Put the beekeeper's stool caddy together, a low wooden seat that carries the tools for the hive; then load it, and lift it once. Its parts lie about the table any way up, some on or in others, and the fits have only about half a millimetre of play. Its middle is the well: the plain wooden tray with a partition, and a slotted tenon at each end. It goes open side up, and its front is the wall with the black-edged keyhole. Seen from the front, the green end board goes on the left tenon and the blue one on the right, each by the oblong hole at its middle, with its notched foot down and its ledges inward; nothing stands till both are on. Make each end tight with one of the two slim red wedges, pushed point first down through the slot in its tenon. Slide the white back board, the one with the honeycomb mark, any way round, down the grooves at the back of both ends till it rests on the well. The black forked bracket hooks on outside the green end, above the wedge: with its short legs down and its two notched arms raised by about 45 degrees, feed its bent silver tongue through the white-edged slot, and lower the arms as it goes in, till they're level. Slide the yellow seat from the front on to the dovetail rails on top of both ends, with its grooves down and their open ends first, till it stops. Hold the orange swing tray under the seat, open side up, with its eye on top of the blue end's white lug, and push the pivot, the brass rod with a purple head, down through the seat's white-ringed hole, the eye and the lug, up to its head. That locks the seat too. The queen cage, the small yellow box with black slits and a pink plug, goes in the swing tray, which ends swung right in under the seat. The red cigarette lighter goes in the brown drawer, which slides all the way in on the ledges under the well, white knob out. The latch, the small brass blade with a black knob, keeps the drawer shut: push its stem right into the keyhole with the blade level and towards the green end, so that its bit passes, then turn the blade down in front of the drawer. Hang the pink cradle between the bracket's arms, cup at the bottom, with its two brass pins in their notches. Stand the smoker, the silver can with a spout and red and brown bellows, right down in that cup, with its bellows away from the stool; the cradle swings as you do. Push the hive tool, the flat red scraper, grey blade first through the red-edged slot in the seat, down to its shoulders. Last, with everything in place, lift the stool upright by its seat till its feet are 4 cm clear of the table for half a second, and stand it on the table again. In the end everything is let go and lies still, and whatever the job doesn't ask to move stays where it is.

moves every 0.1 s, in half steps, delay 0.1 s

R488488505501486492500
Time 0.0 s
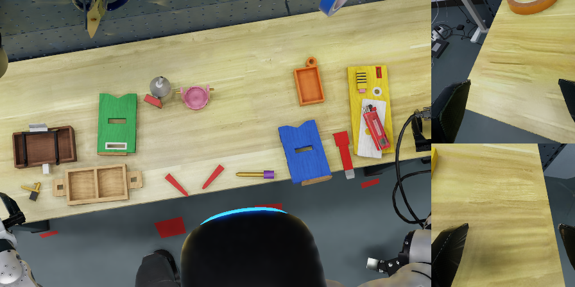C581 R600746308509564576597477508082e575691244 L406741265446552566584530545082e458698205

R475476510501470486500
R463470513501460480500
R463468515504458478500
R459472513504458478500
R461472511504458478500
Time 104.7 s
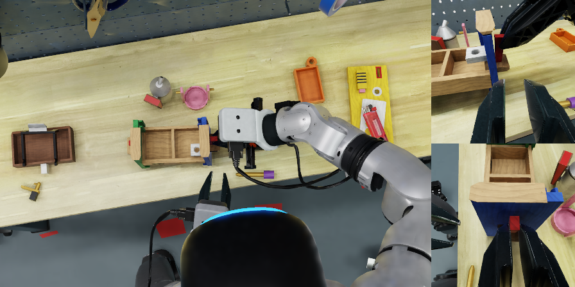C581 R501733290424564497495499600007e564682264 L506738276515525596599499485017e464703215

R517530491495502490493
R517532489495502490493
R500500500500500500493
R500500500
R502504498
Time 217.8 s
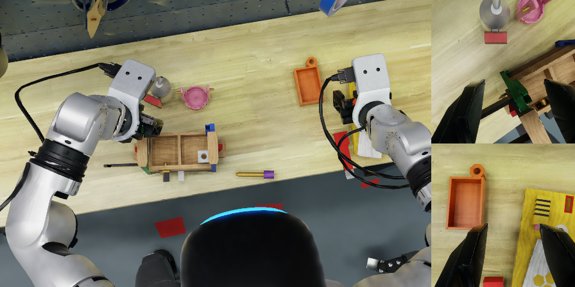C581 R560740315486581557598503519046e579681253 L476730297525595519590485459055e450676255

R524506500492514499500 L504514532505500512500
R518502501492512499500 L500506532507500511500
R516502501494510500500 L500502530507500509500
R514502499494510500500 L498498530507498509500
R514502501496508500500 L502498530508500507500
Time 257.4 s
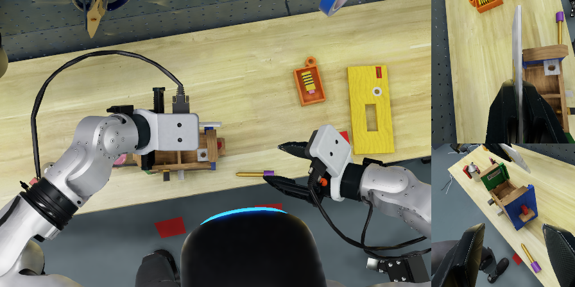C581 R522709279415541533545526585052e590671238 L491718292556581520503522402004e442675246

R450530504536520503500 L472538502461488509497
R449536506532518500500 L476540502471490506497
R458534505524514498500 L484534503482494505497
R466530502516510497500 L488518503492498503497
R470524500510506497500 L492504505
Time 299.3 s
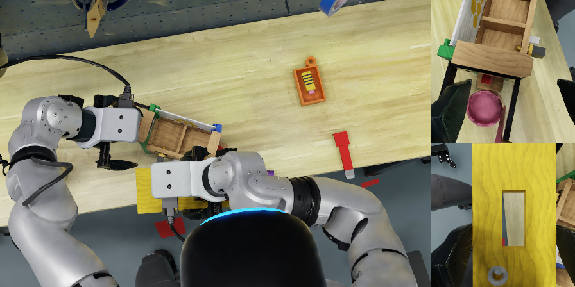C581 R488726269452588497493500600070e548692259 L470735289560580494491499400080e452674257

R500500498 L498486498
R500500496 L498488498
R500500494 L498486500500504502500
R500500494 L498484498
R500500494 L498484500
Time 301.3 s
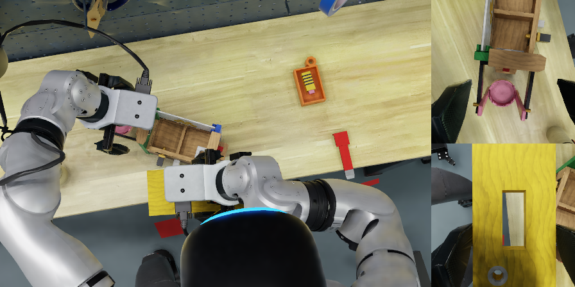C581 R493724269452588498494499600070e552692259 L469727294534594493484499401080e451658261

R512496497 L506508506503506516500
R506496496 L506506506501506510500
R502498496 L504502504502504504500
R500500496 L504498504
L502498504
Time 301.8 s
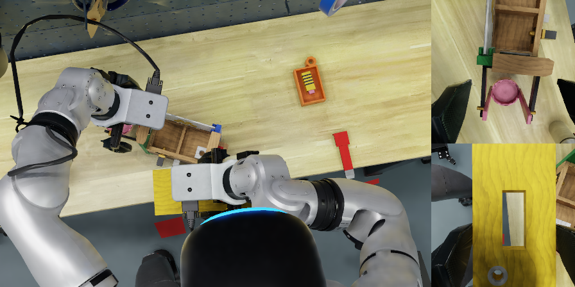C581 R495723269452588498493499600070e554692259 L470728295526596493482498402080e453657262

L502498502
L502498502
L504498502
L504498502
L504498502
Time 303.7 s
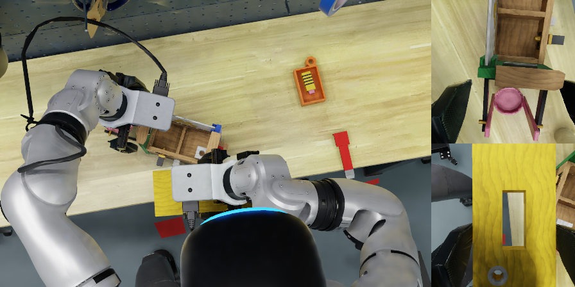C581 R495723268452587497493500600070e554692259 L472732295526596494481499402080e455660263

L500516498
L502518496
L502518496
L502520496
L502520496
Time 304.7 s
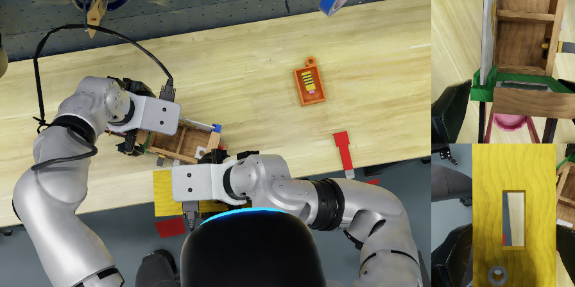C581 R495723268452587497493500600070e554692259 L474737295526596495481500402080e457664264

L489510479496490494500
L491508479497490492500
L496506478495488484500
L500504476494486477500
L500504476494488475500
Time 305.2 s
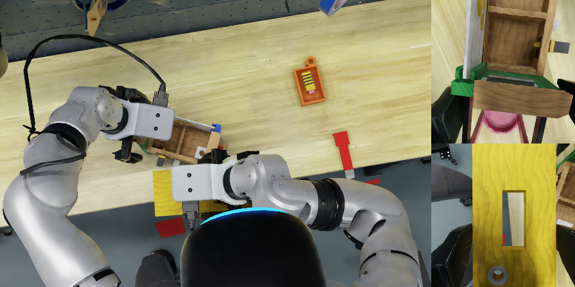C581 R495723268452587497493500600070e554692259 L473738292532595496487500401080e454664262

L502504478496488474500
L502502478496488472500
L501502480496488472500
L503500480496488470500
L503498480496486468500
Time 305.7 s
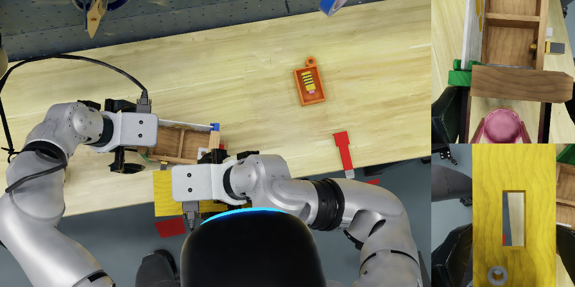C581 R495723268452587497493500600070e554692259 L473739288550587498496500400080e450668258

L503498482498488472500
L503498488499492482500
L500498494501498492500
L498500496
L498500496
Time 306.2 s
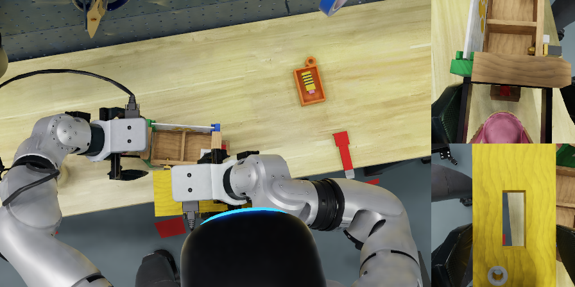C581 R495723268452587497493500600070e554692259 L473739286561579500501499400080e448672255

L498502494
L498502494
L498502494
L498504496
L498502496
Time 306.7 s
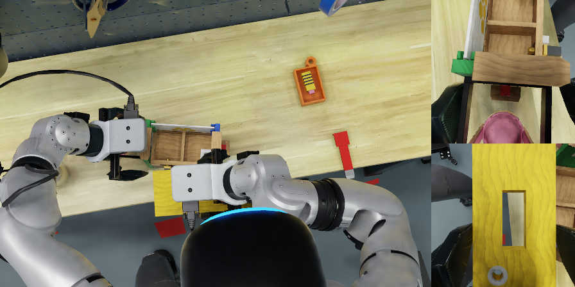C581 R495723268452587497493500600070e554692259 L473739286562578501502499400080e448672255

L498502498
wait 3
L504502500498502500500
L508502503498504500500
L510500505498504500460
L508498505500502498460
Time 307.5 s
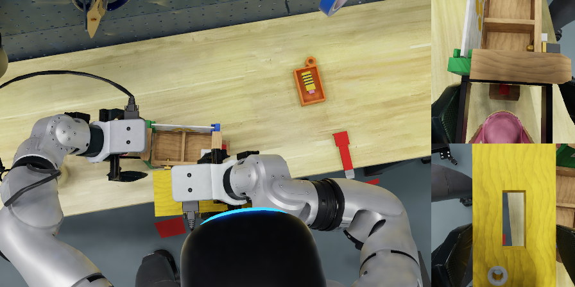C581 R495723268452587497493500600070e554692259 L473739285561579498500498400067e449673255

L506498502500500498460
L506496504502500498460
L506496504502500498460
L506496504502500498460
L500504496500500502490
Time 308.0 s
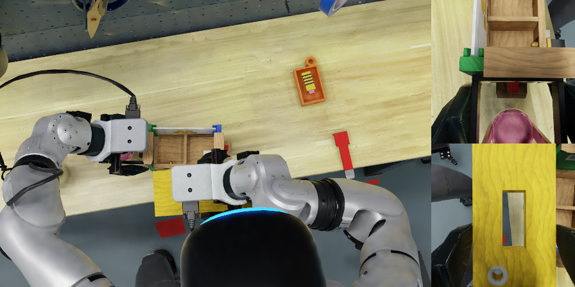C581 R495723268452587497493500600070e554692259 L473739285561579498500497400061e449673255

L497510488496500504490
R492500497500502500490 L491518481493502508490
R484502497500504500490 L488524475489502509490
R478506496500506500490 L488524475489502509490
R478506498500506500490 L492520477491502507490
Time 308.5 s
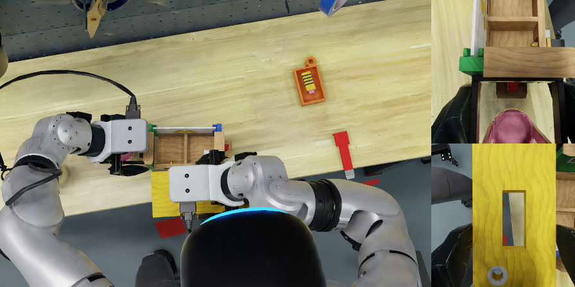C581 R493724268452587497494501600070e553692258 L474739285562579498501497400061e449673255

R486504501 L492520477491502507490
R488504503 L492520477491502507490
R486502503502504498490 L492520477491502507490
R484502501 L490520477491502507490
R486504501502504500490 L493516479492504505460
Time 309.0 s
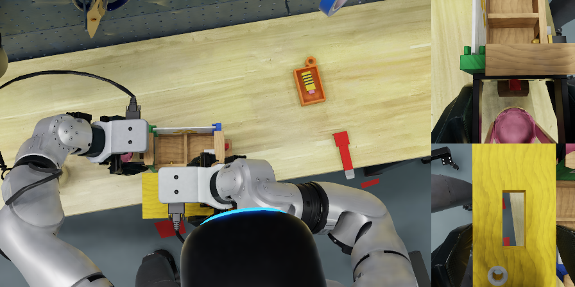C581 R490725267452587497497502600070e549693258 L473740285560580499501497400058e449673255

R490508503 L493516479492504505460
R492504501 L494516477492504505460
R496502504 L496516478492504503490
R496500502 L496516478492504503490
R496500502 L496516478492502505490
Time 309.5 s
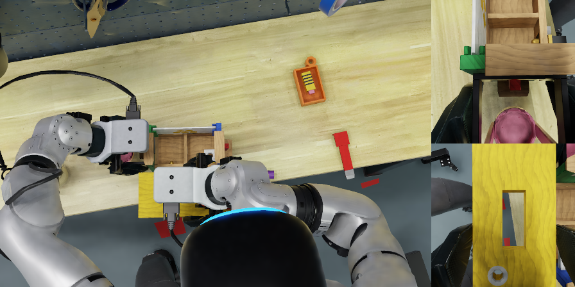C581 R488726267452588497499502600070e548694257 L473740285560580498501497400058e449673255

L494518477492502505490
L494516477492502505490
L493516479492504505490
L496516478492504503490
L493516479492504505490
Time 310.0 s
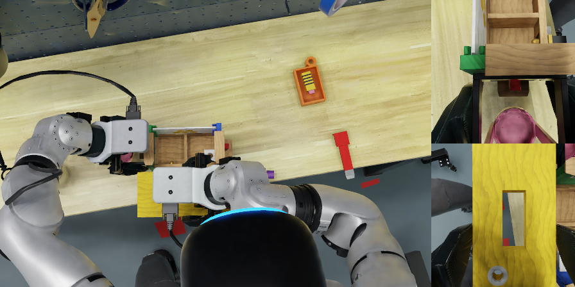C581 R488726267452587498499501600070e547694257 L473740285560580499501497400058e449673255

R502498504 L496516478492502503490
R503498508 L494518477490502505490
R505498512502498500490 L496516478492502503490
R507496517 L494518477492502505490
R505496510 L496516478492502503490
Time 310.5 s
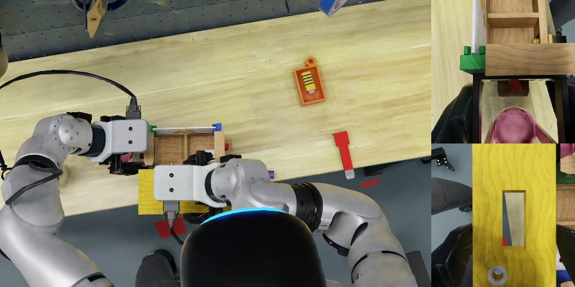C581 R488726269452588499499500600070e548693257 L473740285560580498501497400058e449673255

R502496504 L494516477492502505490
L493516479492502505490
L493516479492502505490
L493516479492504503490
L493516479492504503490
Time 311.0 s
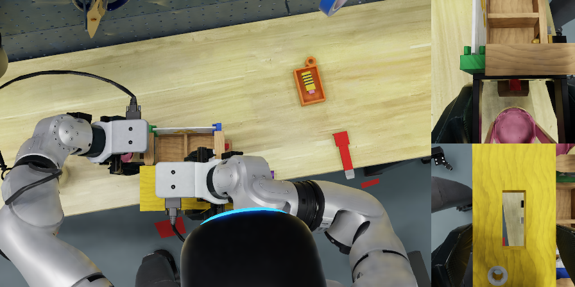C581 R489725270452587500498499600070e549693258 L473740285560580499501497400058e449672255

L496516478492504503490
L494518477492502505490
L494518475490502505490
R502500504 L492518477492502505490
R501500508 L493516479492502505490
R499498510 L493516479492502505490
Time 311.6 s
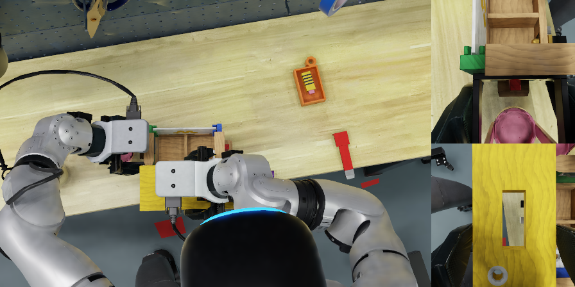C581 R489725270452587499498500600070e549693258 L473740285560580498500497400058e449673255

R499498512502502500490 L494516477492502505490
R501498514 L493516479492502505490
R501498518 L493516479492502505490
R501500520504502500490 L493516479492502505490
R500500522 L494516477492502503490
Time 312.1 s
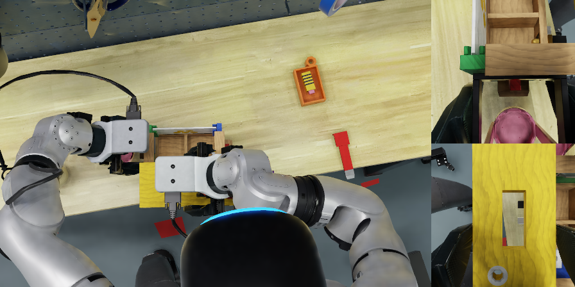C581 R489725271452587498498501600070e548692259 L473740285560580498501497400058e449673255

R500498522 L493516479492502505490
R501498520504502500490 L493516479492502505490
R501498520 L494518477492502505490
R500498522 L493516479492502505490
R500498524 L493516479492502505490
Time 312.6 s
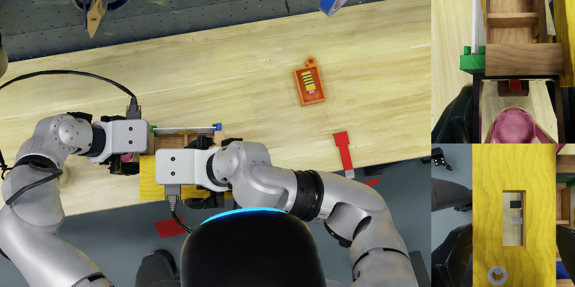C581 R489725274452587499498500600070e548691260 L473740285560580498501497400058e449673255

R501498520 L493516479492502505490
R501498520 L493516479492502505490
R501498520 L493516479492502505490
R500498522 L493516479492502505490
R501498518 L493516479492502505490
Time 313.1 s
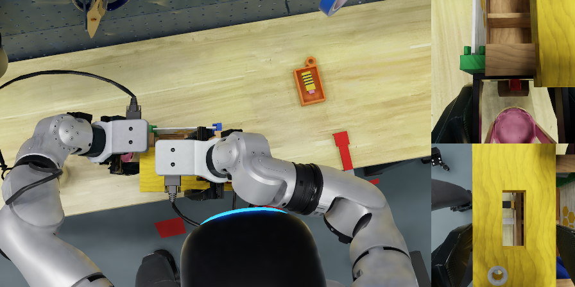C581 R489725277452587499499500600070e548690261 L473740285560580498501497400058e449673255

R503498520 L493516479492502505490
R503498520 L493516479492502505490
R502498524 L493516479492502505490
R501498520 L493516479492502505490
R503498520 L493516479492504503490
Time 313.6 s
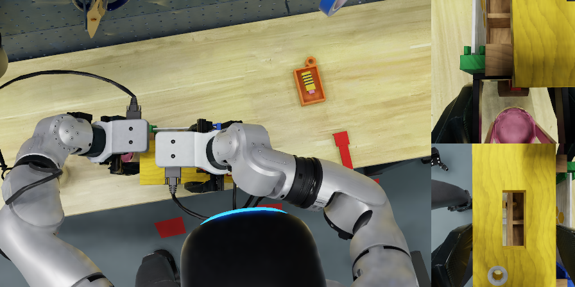C581 R489725280451587499498500600070e548689262 L473740285560580498501497400058e449673255

R502498522 L493516479492504503490
R502498524 L494516477492504503490
R502498522 L494518477492502505490
R502498522 L494518477492502505490
R502498524 L492518477492502505490
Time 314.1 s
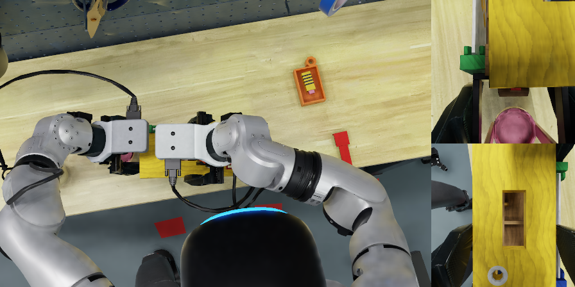C581 R489725283451587499498501600070e548688263 L473740285560580498500497400058e449673255

R502498526 L493516479492502505490
R502498522 L493516479492502505490
R502498522 L494516477492502505490
R502498522 L493516479492502505490
R504498524 L493516479492502505490
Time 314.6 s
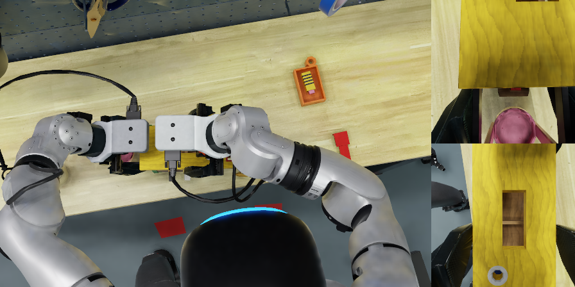C581 R488725286451587499498500600070e547687265 L473740285560580498501497400058e449673255

R503498520 L493516479492502505490
R503498516 L493516479492502505490
R503498516506504498490 L493516479492502505490
R503498516506504498490 L493516479492502505490
R503498514506504498490 L493516479492502505490
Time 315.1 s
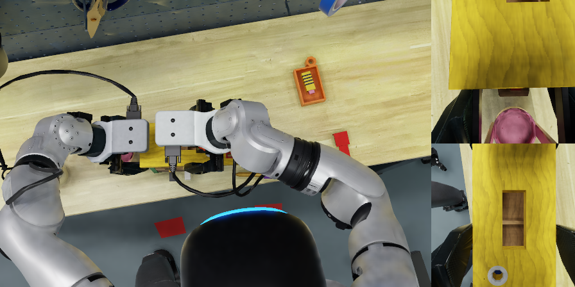C581 R488725287451587497498502600070e547686265 L473740285560580498501497400058e449673255

R503498514506504498490 L493516479492502505490
R503498514506504500490 L491516479492502503490
R503498514506504500490 L491516479492502503490
R503498514506504500490 L494516477492502503490
R503498514506504498490 L494518477492502505490
R503498514506504498490 L494518475492502505490
R503500508504502500490 L493512483494502504490
R502500506502500500490 L495508490496502504490
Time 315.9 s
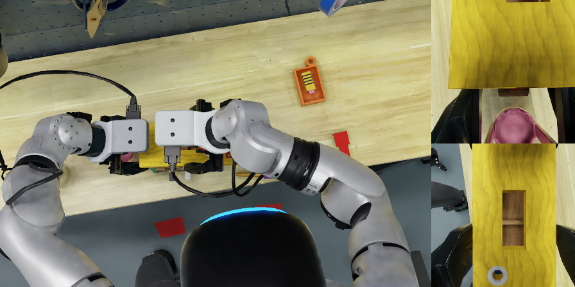C581 R488725287451587497498502600070e547686265 L473740285561580499501497400058e449673255

R500500502 L496506494496502502490
R498500498500500500490 L496504496498500502490
R498500494498498502490 L498500500
R497500492 L498500502500498500490
R496500494498498502514 L496500502
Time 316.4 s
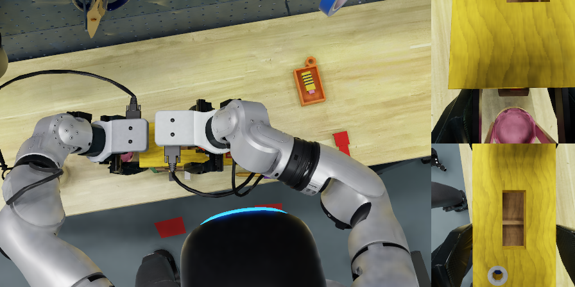C581 R488725287451587498498502600070e547686265 L473740285560580498501497400058e449673255

R496500494498498502513
R496500494498498502511
R499500490
R499500490
R499500492
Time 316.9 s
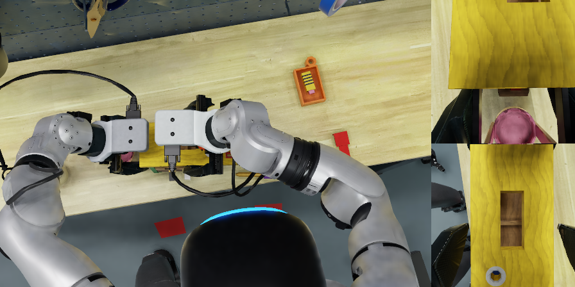C581 R488725287451587498498501600081e547686265 L473740285561580498501497400058e449673255

R500502494
L498500500500500500522
L498500500500500500522
L498500502500500500519
hold
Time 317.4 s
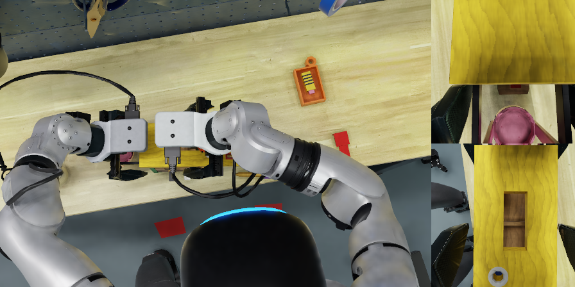C581 R488725286451587497498502600081e547686265 L473740285560580498501497400077e449673255

hold
L504500498
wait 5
R512482501500498498500
R522462502502494496500
R537456511511484491500
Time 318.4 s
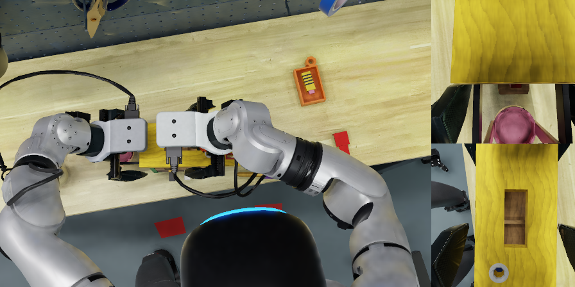C581 R490724287451587497497502600081e548685266 L473740285561580498501497400079e449673255

R541462513515472487500
R545476515519466483492
R541484515519464483492
R543492517521464483490
R545494521523464484494
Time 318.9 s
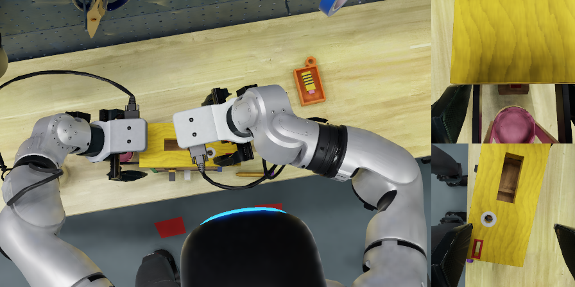C581 R499718289461592497476493597073e556677270 L473740285561580498501497400079e449673255

R544496525525464484492
R542496525525462484495
R544498527525462484493
R544500527525464482495
R544504529525464482493
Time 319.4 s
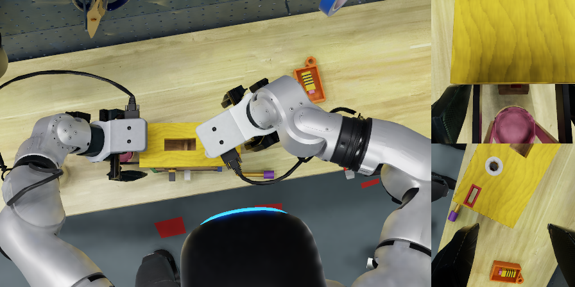C581 R510718292472596503449483584061e563671271 L473740285561580498501497400079e449673255

R544506529525464482495
R548510532525464484492
R548510534525466484495
R546514533527464484493
R546516531527464482495
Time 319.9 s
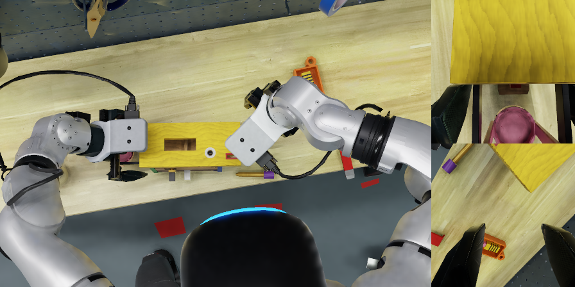C581 R521722296484598513424479561049e568668270 L473740285561580498501497400079e449673255

R548518534527464482493
R550522532525466482495
R550524534525466482500
R552528532525466482500
R552532532525466482500
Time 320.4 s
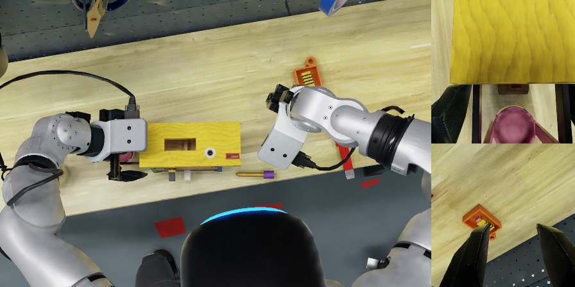C581 R530727300489596524409481537042e571666268 L473740285561580498501497400079e449673255

R554534532526466480500
R554536532526464480500
R556538532526466480500
R556538530523468482500
R550536528523472482500
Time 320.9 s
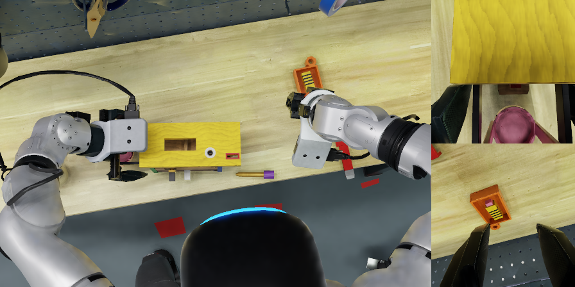C581 R540736304492592537401488508042e573667267 L473740285561580498501497400079e449673255

R542528525519476485500
R532524522515482487500
R527520520513486491500
R525518516511488493500
R523514516511490493500
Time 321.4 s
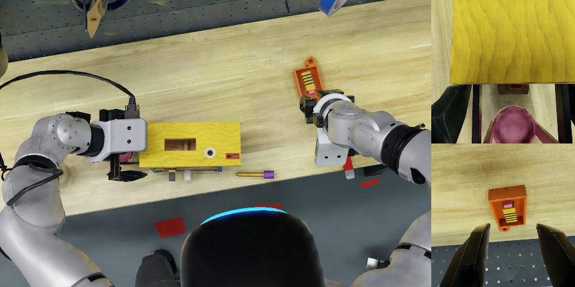C581 R547742307492589545400496491042e573669266 L473740285561580498501497400079e449673255

R521512516509492493500
R519512513509494493500
R521512514508494495500
R519510513508494495500
R515504511506496494500
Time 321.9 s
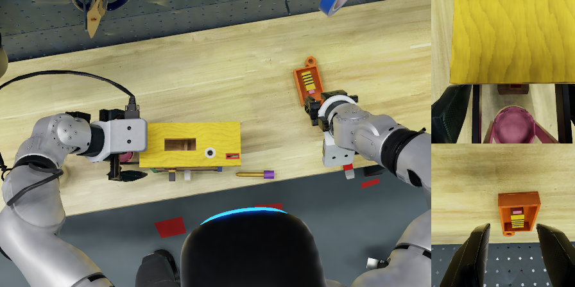C581 R549745308492587548401499485042e572671266 L473740285561580498501497400079e449673255

R511500511504498496500
R511500509
R511500509
R510498507
R510498505
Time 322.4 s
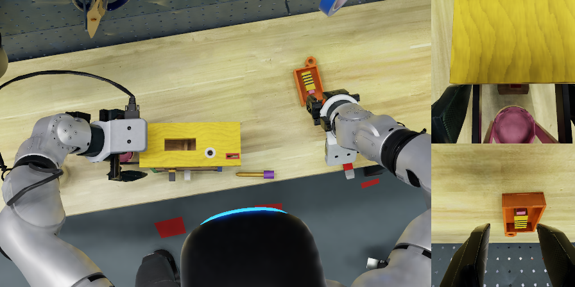C581 R550746309492587549401500483042e572672265 L473740285561580498501497400079e449673255

R508498505
R508498505
R506500504
hold
hold
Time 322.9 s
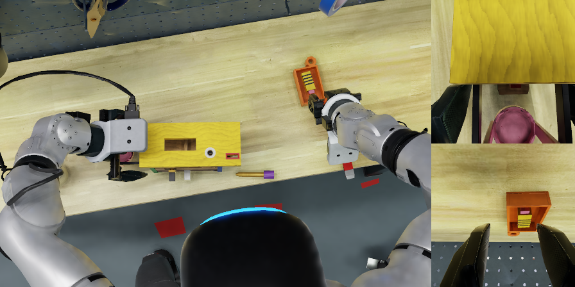C581 R551746310493586550401501483042e572672265 L473740285561580498501497400079e449673255

hold
hold
R500504502500498500472
R500510506500496500472
R499514508500496500484
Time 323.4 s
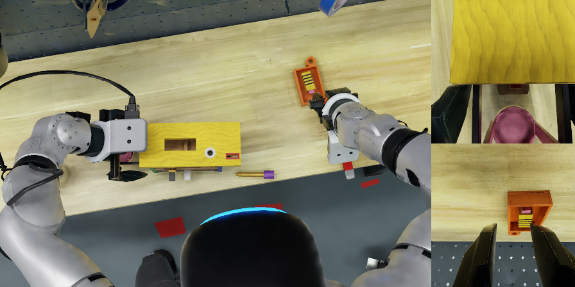C581 R551746310492586550401501483023e572672266 L473740285561580498501497400079e449673255

R501516508500496500500
R503516508500496500500
R503516508500496498500
R503514508
R504514506500498498500
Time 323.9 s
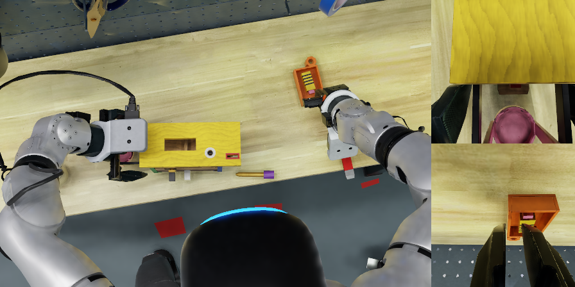C581 R551749312490586550402501480014e569675266 L473740285561580498501497400079e449673255

R504514506
R502516506
R501516508
R504514506
R506508504
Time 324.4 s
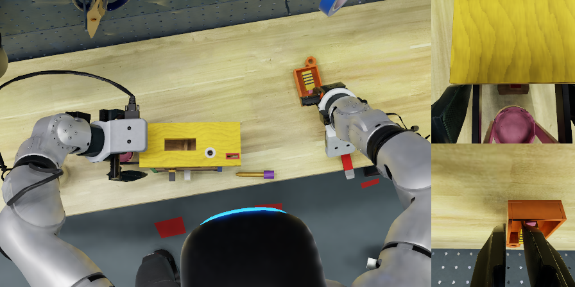C581 R550752314490586551402501479014e566677267 L473740285561580498501497400079e449673255

R506504500
R504504496498498500485
R500504496498498500485
R502504498
hold
